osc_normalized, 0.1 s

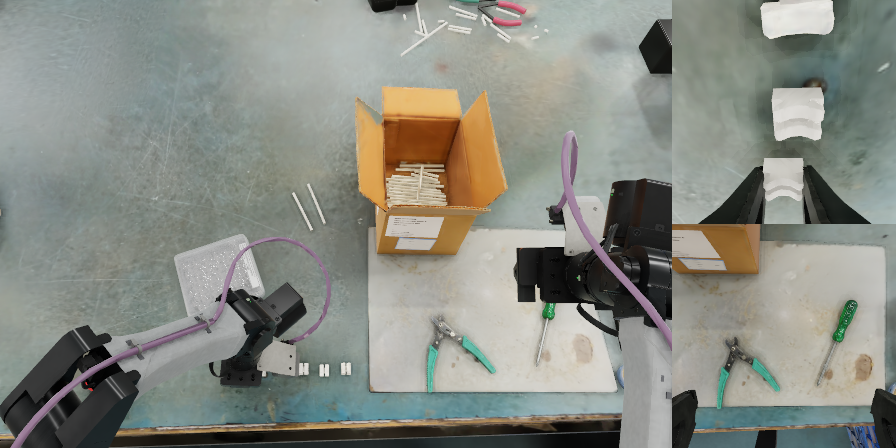R 275 -349 299, 44 -1 -90, 0 -100 1, 90. L 214 121 23, 0 22 -98, -100 0 0, 18. Camera 12 -48 907, 49 0 -87, 0 -100 0

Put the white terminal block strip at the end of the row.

[0.000, 0.000, 0.000, 0.000, 0.000, 0.000, -1.00, 0.003, 0.000, 0.000, 0.000, 0.000, 0.000, 0.91]
